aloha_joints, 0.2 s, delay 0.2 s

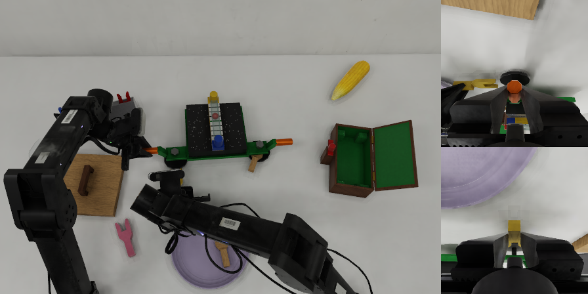R joints 66 126 99 -39 33 52, 295 117 35, 61 10 -79, -11 99 3, 16. L joints 0 120 98 -67 36 84, 405 199 61, 1 -59 -81, 99 9 -5, 18. Camera -18 -20 885, 47 2 -88, 1 -100 -2
[0.001, 2.099, 1.710, -1.162, 0.630, 1.459, 0.20, 1.149, 2.191, 1.725, -0.685, 0.570, 0.908, 0.18]

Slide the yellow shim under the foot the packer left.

[0.001, 2.099, 1.710, -1.162, 0.630, 1.459, 0.00, 1.149, 2.189, 1.727, -0.682, 0.588, 0.914, 0.00]
